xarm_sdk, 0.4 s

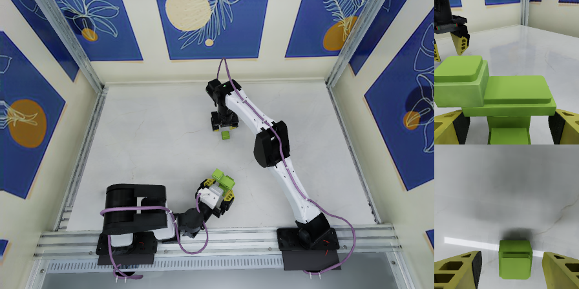R 450 -37 37, 7 2 -100, 15 -99 -1, 49. L 167 -21 90, 80 -59 -12, -60 -80 -1, 63. Camera -112 -6 851, 51 0 -86, -2 -100 -1
right.set_servo_cartesian([449.5, -36.9, 37.1, -179.6, -4.4, 8.5])
right.set_gripper_position(450)
left.set_servo_cartesian([167.2, -21.3, 90.3, -174.5, -82.8, -42.2])
left.set_gripper_position(574)

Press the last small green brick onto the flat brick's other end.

right.set_servo_cartesian([436.2, -43.6, 24.1, -180.5, 0.5, 8.8])
right.set_gripper_position(454)
left.set_servo_cartesian([167.2, -21.3, 90.1, -173.5, -82.7, -43.2])
left.set_gripper_position(504)
